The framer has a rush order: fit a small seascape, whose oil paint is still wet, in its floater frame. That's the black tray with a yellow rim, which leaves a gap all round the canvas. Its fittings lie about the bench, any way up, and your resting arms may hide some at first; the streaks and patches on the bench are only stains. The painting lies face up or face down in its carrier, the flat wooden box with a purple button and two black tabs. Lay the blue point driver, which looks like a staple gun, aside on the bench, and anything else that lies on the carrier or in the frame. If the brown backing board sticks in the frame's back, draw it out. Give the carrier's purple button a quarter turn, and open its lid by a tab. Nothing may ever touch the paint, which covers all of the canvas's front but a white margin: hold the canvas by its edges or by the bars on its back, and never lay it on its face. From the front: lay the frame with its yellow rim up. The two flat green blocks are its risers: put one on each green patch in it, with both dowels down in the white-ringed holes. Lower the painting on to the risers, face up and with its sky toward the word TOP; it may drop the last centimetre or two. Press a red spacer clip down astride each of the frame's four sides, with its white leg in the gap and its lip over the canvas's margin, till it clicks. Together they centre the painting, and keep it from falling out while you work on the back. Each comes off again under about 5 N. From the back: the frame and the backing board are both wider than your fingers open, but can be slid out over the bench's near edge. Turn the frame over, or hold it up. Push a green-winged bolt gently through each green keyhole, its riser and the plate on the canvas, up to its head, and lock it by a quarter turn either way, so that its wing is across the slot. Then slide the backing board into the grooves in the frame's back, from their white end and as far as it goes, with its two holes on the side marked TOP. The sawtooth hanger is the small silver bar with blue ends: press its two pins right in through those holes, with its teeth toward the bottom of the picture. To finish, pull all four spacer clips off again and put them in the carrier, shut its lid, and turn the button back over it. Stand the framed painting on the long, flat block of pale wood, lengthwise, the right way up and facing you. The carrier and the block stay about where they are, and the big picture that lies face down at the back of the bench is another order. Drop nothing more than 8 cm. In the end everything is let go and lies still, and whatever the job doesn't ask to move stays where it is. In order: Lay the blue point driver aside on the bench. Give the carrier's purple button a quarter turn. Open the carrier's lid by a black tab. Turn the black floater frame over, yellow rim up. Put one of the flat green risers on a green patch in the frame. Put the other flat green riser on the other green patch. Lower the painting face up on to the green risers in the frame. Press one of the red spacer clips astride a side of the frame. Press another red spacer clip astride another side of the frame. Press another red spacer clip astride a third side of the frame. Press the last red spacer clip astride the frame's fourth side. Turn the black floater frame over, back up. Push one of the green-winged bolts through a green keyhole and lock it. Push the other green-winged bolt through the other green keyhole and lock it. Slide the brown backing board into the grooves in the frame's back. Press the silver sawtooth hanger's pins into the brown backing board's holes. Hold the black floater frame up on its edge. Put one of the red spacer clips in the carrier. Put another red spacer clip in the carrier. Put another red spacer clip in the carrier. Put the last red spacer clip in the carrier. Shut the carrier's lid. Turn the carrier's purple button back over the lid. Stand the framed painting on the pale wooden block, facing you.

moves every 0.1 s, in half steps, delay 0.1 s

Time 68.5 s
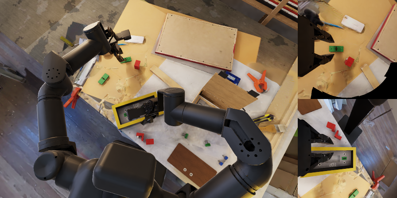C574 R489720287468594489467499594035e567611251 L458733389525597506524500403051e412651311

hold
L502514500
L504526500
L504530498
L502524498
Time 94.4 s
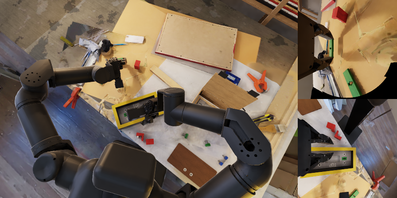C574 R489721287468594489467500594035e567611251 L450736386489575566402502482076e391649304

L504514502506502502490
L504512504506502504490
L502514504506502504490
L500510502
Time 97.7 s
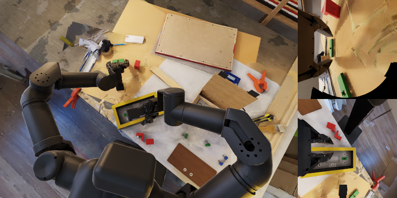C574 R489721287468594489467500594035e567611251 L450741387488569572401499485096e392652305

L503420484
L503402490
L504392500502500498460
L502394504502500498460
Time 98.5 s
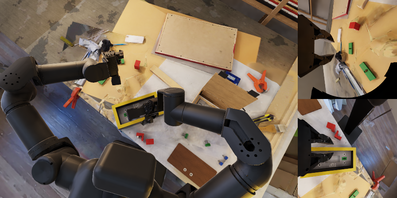C574 R489721287468594489467500594035e567611251 L451703383488569571401498486053e384638300

L500432504
L500472506
hold
hold
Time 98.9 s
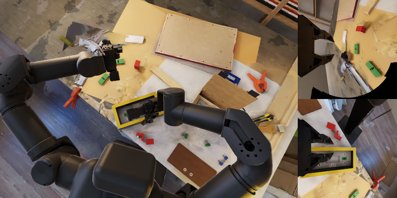C574 R489721287468594489467500594035e567611251 L451695384489568572401499486053e383635299

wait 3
L498498506498496498500e502500502
L499498518498486492500e511504509
L502496536499476484500e525508516
L503498548495466476500e537514522
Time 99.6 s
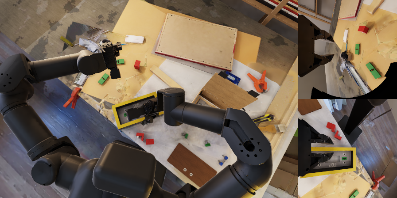C574 R489721287468594489467500594035e567611251 L450694388486570570403505476053e386636301

L499502556492454469500e546520527
L499514554488444463500e556526529
L497530546484438459500e560534530
L496550532480434459500e565542526
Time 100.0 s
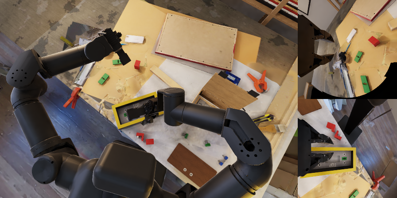C574 R489721287468594489467500594035e567611251 L449696398481578559420523444053e394640306

L495570514475432456500e567548522
L500586494468430458500e565552518
L502596474464430460500e565552512
L511604457464436464500e558552507
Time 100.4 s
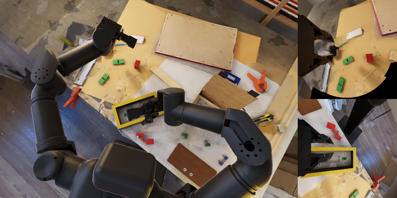C574 R489721287468594489467500594035e567611251 L448712398486595528474524406053e409650310

L509600448466442470500e550548503
L515586445467452476500e542542499
L513566453475464482500e532532498
L510540471485478489500e518518499
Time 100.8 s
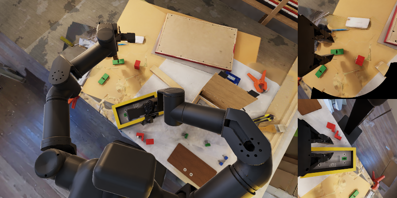C574 R489721287468594489467500594035e567611251 L450728389497600505509505401053e417657310

L505516488494492496500e508508498
L504502496
L504502498
hold
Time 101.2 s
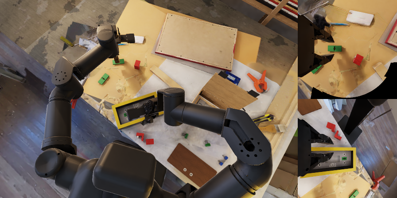C574 R489721287468594489467500594035e567611251 L451732386501600500516500401053e418659310

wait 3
L502514500
L500526500
L498528498
L498522498498502500500
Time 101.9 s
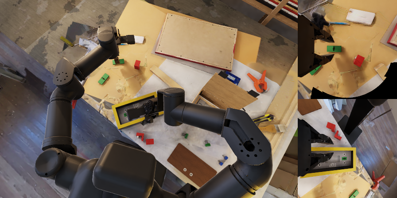C574 R489721287468594489467500594035e567611251 L450735386500600500516500401053e419660310

L500518498
L500514498
L502512498
L502512500
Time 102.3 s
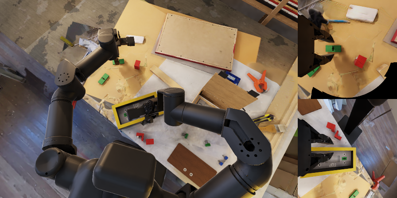C574 R489721287468594489467500594035e567611251 L450738386500600500515500401053e420662310

L502512500
L500512498
L502508498
L502504498500502498460
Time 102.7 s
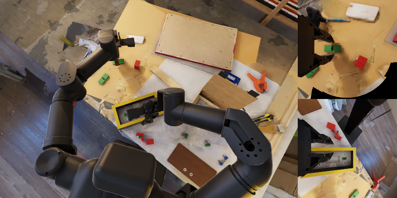C574 R489721287468594489467500594035e567611251 L450741386500600500515500401053e420663310

L502500500500502498460
L498500500500500500460
L498500500500498500470
L498500500500500500470
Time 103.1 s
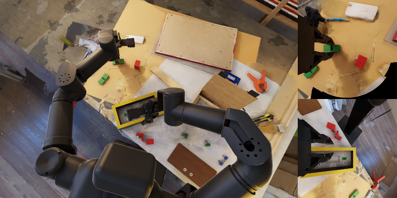C574 R489721287468594489467500594035e567611251 L450741386501600500514500401031e420663310

L500500500500500500470
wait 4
L498486500
L498474500
L498458502
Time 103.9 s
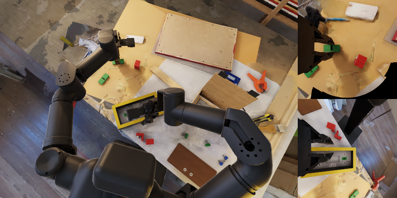C574 R489721287468594489467500594035e567611251 L450738386501600499515499401031e419662310

L498448502
L500466504
L500488504
hold
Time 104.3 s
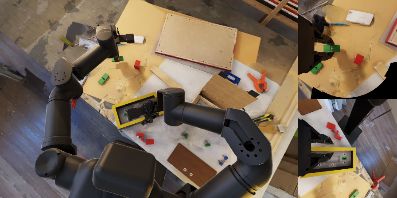C574 R489721287468594489467500594035e567610250 L450732386501600500515500401031e418659310

hold
R522496503500502498500e509494490
R577488511500510494500e530480462
R640476512503518490500e559468421
R676464501504524492500e579466387
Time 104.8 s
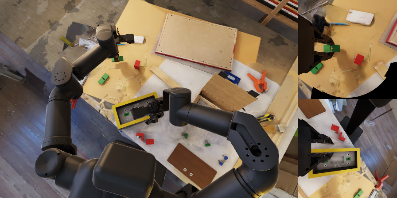C574 R504718288471595491472501596035e573608241 L450732386501600500515500401032e418659310

R676458477502526498500e584474363
R649462455500524504500e577492356
R605470446501518510500e564510368
R563478452501512512500e547520393
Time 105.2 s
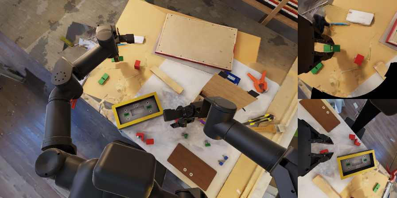C574 R534711281468595496487500599035e587605218 L450732386501600500514500401032e418659310

R530488468499508510500e528518434
R511494487500504506500e510508473
R502498496
hold
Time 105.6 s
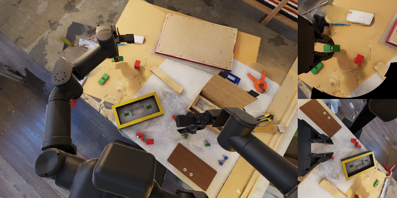C574 R538709276464593497491500600035e592608208 L450732386501600500514500401032e418659310

hold
hold
L506496500502502500490e498498500
L530486498504512498490e500494502
L563476490504524496490e502486502
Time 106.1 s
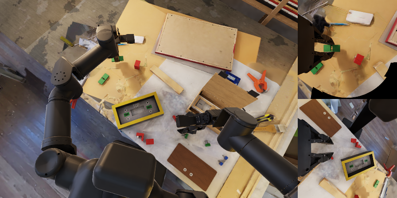C574 R538709276464593497491500600035e592608207 L451731386501600501513500401032e417659310

L591464479506534496490e504480504
L610456467510544499490e506474504
L627454446510552497490e504470504
L631456424508558498490e504466504
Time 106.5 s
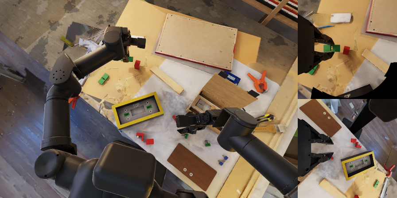C574 R537709276464593497491500600035e592608207 L474723379504600506482506402032e418654311

L624462401508562500490e504464502
L615470381506564500490e504462502
L596480362504564502490e502460500
L573488352502562504490e502460500
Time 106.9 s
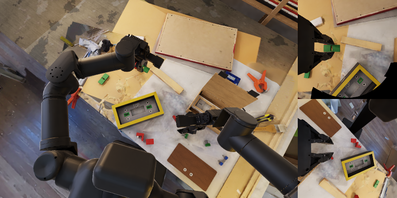C574 R537709276464593497491500600035e592608207 L497717355507599507441510420032e418646311

L549498345500560508490e502462498
L527504347500556508490e502464498
L509510356498552508490e500468498
L491512375495544510490e500472498
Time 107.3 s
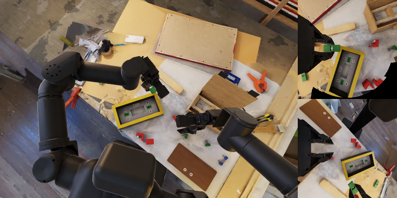C574 R537709276464593497491500600035e592608207 L504717324504600504413505450032e418639311

L482512399496534508490e500476498
L483510423496524506490e500482498
L489506455498514504490e502490498
L497502484500506502490e502496500
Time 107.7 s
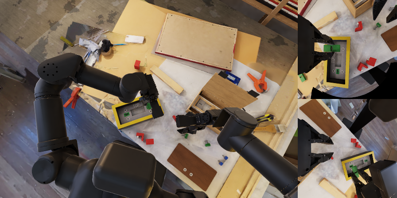C574 R538709276464593497491500600035e592608207 L500719308500600500406500466032e418636311

L500500494
L502500496
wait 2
L502504498
L502510498
L502512498
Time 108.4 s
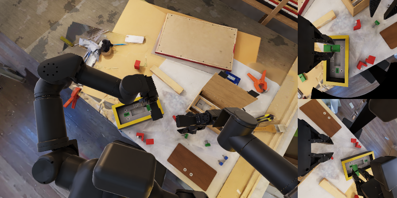C574 R538709276464593497491500600035e592608207 L500720307499600501405500467032e418635311

L502510498
L502510500
L502512500
L502514498
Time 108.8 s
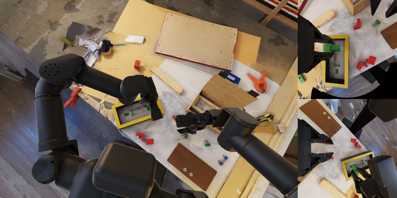C574 R538709276464593497491500600035e592608207 L500722307499600501406500467032e418636311

L502510498
L502510498
L504512498
L502514498
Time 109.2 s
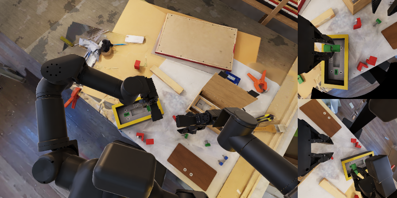C574 R538709276464593497491500600035e592608207 L500724307499600501405500467032e419637311

L502510500
L502510500
L502512498
L502514498
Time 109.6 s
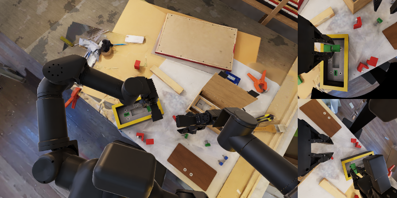C574 R538709276464593497491500600035e592608207 L501726307499600501406500467032e419638311

L502510498
L502510498498500500490
L502512498
L502514498
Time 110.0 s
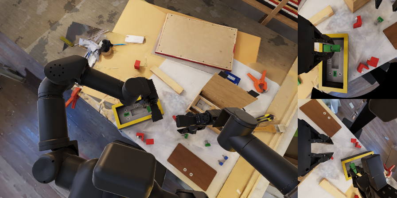C574 R538709276464593497491500600035e592608207 L501727307499600500406499467032e420639311

L502510498
L502510498
L504512498
L502514498
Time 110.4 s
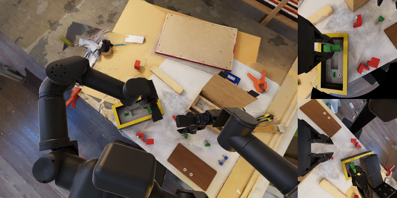C574 R538709276464593497491500600035e592608207 L501729307499600500406499467032e420640311

L502510498
L502510498
L502512498
L502514498
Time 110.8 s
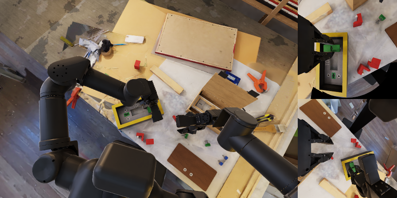C574 R538709276464593497491500600035e592608207 L501731307499600500406499467032e421641311

L502510498
L502508498
L502508500
L502508500
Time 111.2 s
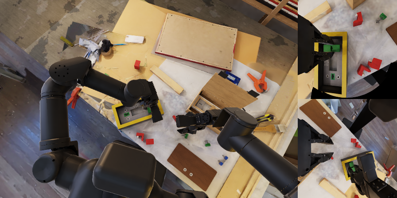C574 R538709276464593497491500600035e592608207 L501733307499600500406499467032e421642311

L502508498
L502508498
L502506498
L502506498
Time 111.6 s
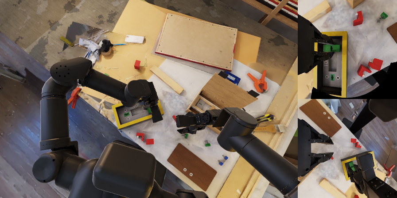C574 R538709276464593497491500600035e592608207 L501734307499600500406499467032e421643311

L502506498
L500506500
L500506500
L502506498
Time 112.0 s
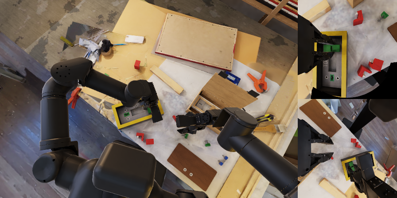C574 R538709276464593497491500600035e592608207 L501735307499600500405499467032e422643311

L500508498
L500500500
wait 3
L500500500500500500514
L500500500500500500513
L500502500500500500511
L500502500500500500505
hold
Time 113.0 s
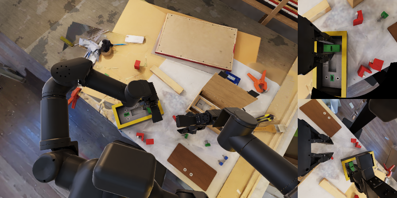C574 R538709276464593497491500600035e592608207 L501735307499600500405499467043e422643311

hold
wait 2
L500468500
L500434500
L489432515510510493509
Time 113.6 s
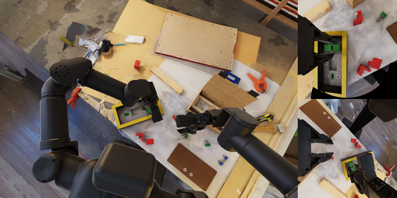C574 R538709276464593497491500600035e592608207 L501729307498600499406498467043e419640311

L472450524521520487509
L458474528523522485506
L456486527523524485500
L448494529523526487500
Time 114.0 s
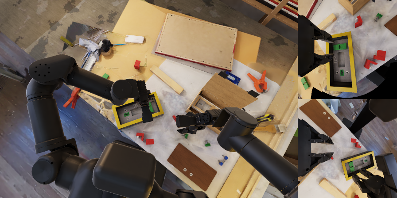C574 R538709276464593497491500600035e592608207 L496723312509599513402511482051e408635309

L446494533521528487500
L440494534519526491500
L436496538516526493500
L456498525510518495500
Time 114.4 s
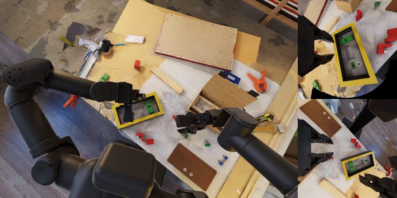C574 R538709276464593497491500600035e592608207 L484721320523594525403522509051e388634302

L454498529508514498500
L448496537510522499500
L443496543510520499500
L443496541508518500500
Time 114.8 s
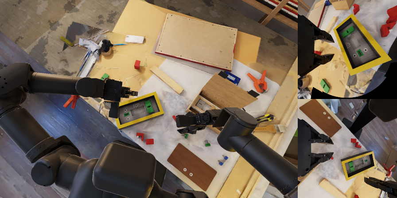C574 R538709276464593497491500600035e592608207 L475721325528592527405522522051e377635295

L441498541506518502500
L439498544504520504500
L462496530502510502500
L460494532502508504500
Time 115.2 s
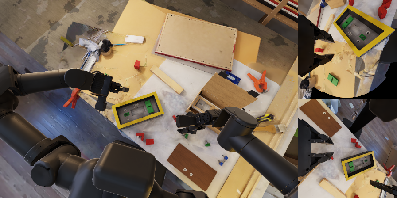C574 R538709276464593497491500600035e592608207 L463721333530592526409519537051e370636290

L448498535500518508500
L439498546501518510500
L464496532502508506500
L464500528498508508500
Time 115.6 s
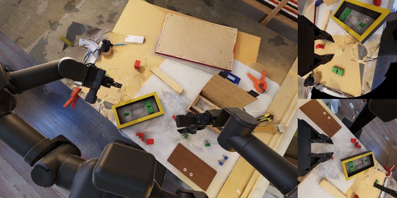C574 R538709276464593497491500600035e592608207 L453721340527593523413514546051e370635289

L450506533493514512500
L439506544495512516500
L464502528497506510500
L466510526493504512500
